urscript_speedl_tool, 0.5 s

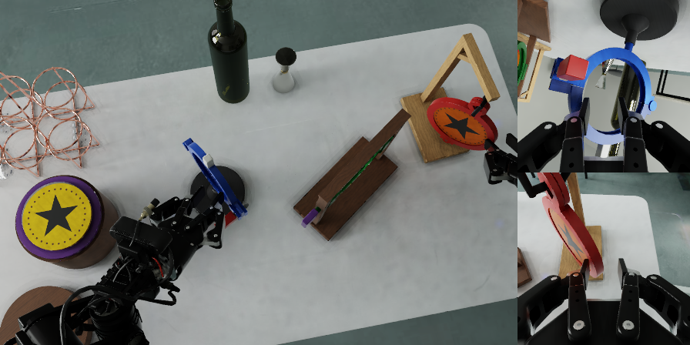R 443 884 329, -18 61 77, 97 -1 23, 39. L -85 864 223, 43 45 78, -90 25 36, 35. Camera 1011, 0 96 30, 100 0 0

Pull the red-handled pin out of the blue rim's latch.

speedl(in_tool([0.005, 0.018, 0.012, 0.00, 0.00, 0.00]), a=5) # right
rq_move(137) # right
speedl(in_tool([-0.010, -0.028, 0.035, 0.02, 0.03, 0.01]), a=5) # left
rq_move(150) # left
